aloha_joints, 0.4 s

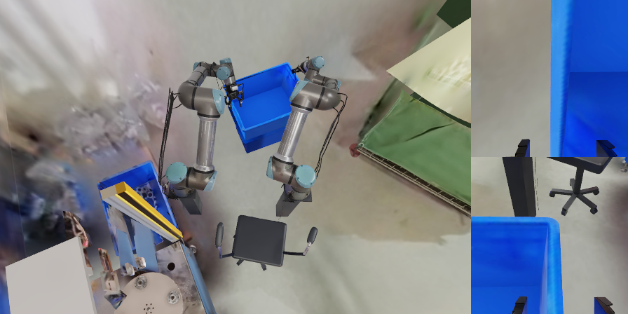R joints -278 -137 -72 -95 72 -25, -559 -40 611, 57 23 -79, 38 -93 1, 62. L joints 251 -39 76 -154 -68 -37, -874 390 631, -52 -23 -82, 40 -92 0, 61. Camera 512 -14 2193, -41 -1 -91, -3 100 0
[4.385, -0.678, 1.329, -2.691, -1.181, -0.646, 0.70, -4.857, -2.391, -1.252, -1.657, 1.258, -0.438, 0.71]

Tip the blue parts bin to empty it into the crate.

[4.381, -0.696, 1.346, -2.685, -1.178, -0.650, 0.70, -4.853, -2.388, -1.230, -1.674, 1.258, -0.434, 0.70]
